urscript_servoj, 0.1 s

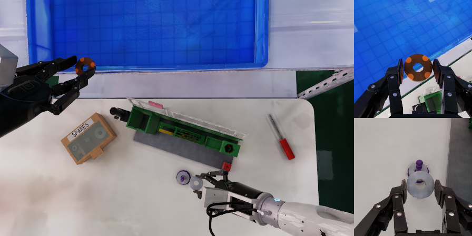R joints 76 -57 -97 69 -57 -31 8, 342 18 90, 6 67 -74, 100 -9 0, 40. L joints -103 32 60 -70 82 61 -67, 612 257 417, 64 -42 -64, -52 -85 4, 43. Camera 470 4 870, 10 11 -99, 5 -99 -11
servoj([1.3255, -0.9919, -1.6855, 1.1968, -0.9981, -0.5473, 0.1378]) # right
rq_move(148) # right
servoj([-1.7912, 0.5602, 1.0462, -1.2163, 1.4321, 1.0732, -1.1693]) # left
rq_move(139) # left

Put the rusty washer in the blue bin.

rq_move(178) # right
servoj([-1.8291, 0.6282, 1.0757, -1.1669, 1.5333, 1.0337, -1.2754]) # left
rq_move(168) # left
